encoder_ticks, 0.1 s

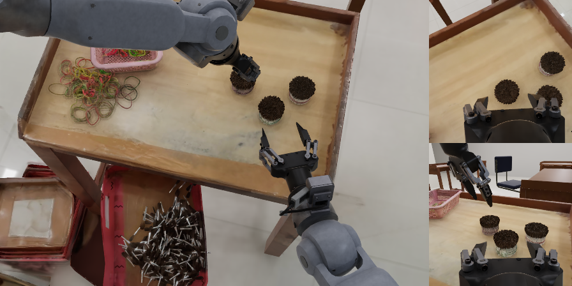R joints -13 56 -55 90 60 -2 11, 577 83 258, 67 66 -35, 70 -71 0, 71. L joints 134 54 -75 -82 -143 29 -31, 633 222 292, 38 -3 -93, -9 -100 0, 72. Camera 144 -44 1193, 33 22 -92, 56 -83 0
1905,2687,1420,3070,2733,2031,2177,71,3572,2663,1192,1110,418,2381,1691,72

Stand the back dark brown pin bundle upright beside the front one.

done
